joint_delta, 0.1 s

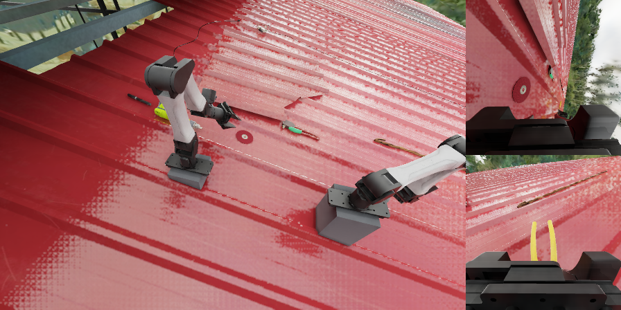R joints -59 161 57 63 -27 -1, 279 -645 -139, 74 -35 -58, -58 -77 -27, 49. L joints -2 86 20 26 31 -56, 289 199 120, 64 -54 -55, 29 -50 82, 46. Camera -421 19 717, 63 18 -75, 27 -96 0

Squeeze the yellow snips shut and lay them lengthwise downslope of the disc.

R531438380541322395457 L500500500500500500499
